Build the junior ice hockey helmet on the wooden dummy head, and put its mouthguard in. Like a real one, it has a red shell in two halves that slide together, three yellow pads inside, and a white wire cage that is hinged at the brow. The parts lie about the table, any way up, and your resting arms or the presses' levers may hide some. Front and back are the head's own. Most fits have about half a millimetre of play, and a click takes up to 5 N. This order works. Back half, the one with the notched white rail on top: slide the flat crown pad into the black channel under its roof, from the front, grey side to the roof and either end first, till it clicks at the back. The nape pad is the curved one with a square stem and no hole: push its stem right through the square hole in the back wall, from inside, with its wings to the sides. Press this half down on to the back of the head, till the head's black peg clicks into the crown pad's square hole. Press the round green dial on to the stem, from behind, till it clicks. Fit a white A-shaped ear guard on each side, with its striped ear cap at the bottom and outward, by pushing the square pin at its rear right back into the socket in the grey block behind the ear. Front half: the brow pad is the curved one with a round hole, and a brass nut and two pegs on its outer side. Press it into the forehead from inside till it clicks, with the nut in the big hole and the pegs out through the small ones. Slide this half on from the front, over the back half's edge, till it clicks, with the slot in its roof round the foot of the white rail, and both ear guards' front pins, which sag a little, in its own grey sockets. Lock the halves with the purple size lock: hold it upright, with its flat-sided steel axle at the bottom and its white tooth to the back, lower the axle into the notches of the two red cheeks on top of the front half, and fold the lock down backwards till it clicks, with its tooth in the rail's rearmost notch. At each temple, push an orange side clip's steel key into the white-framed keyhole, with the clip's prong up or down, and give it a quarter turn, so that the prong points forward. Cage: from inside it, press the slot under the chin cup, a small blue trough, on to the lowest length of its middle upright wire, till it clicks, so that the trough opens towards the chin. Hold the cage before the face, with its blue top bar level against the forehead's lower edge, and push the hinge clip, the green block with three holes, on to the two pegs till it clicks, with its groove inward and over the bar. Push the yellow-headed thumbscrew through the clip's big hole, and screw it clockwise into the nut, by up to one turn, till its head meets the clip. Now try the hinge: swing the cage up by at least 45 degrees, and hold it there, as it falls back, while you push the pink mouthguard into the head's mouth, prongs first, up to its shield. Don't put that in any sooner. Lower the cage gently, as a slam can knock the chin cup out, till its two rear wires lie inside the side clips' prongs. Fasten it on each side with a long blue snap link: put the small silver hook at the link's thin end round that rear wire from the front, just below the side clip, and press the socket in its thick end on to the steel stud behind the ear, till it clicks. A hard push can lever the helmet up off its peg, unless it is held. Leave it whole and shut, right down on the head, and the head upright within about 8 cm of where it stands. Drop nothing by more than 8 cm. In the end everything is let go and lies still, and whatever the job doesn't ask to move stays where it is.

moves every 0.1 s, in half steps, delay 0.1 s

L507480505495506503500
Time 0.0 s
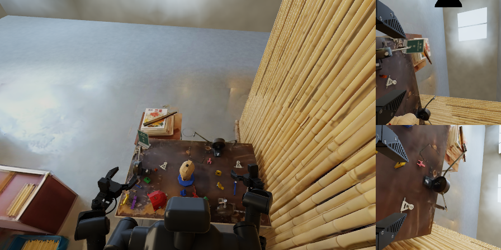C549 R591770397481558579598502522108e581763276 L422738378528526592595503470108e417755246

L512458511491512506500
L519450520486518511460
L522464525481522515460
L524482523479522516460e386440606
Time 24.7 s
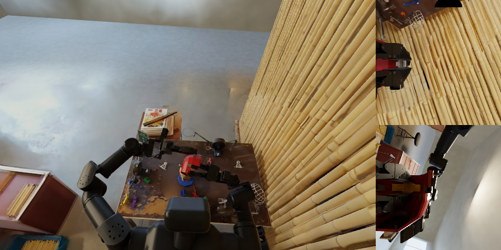C549 R500709366402489519521467592026e588760281 L518703383599507487503406467017e396707337

R496500497
R496500497
R496500497
R496500497
R496500497
R498500500500504500490
R498498500500508502490
R496498499500506502490
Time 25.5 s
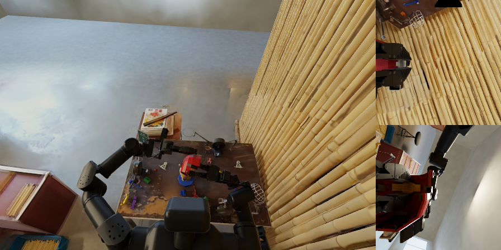C549 R500709366403489520523467592026e589760280 L518703383599507487503406467017e396707337

R500500500500500500490
hold
hold
hold
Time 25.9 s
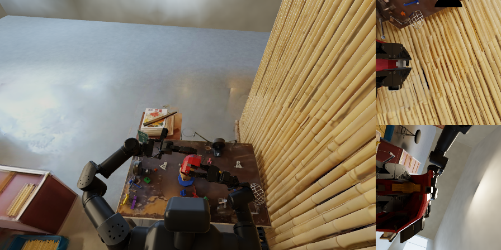C549 R500709366403488521524467591026e589760279 L518703383599507487503406467017e396707337

hold
R502500500500502500514
R502500500500502500508
R502500500500502500507
hold
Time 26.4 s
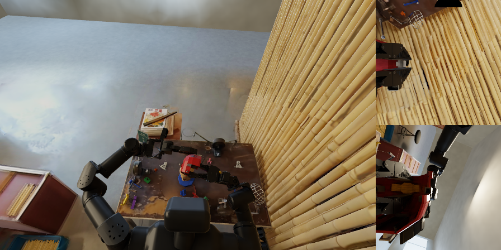C549 R500709366403488521524467591032e589760279 L518703383599507487503406467017e396707337

R512500502
R521502498
R530504494
R534504492
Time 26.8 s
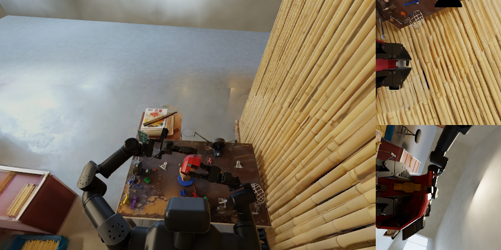C549 R502710366403488522525467591033e590760278 L518703383599507487503406467017e396707337

R534504492
R530504494
R524504494
R519502498
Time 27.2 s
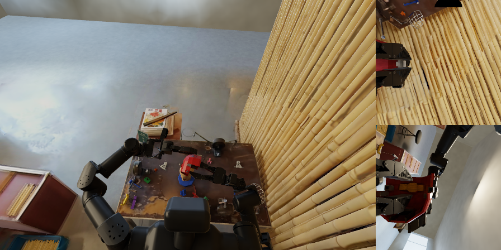C549 R508710364403488522525467591033e592759274 L518703383599507487503406467017e396707337

R517502497
R515502497
R515504497
R515502497
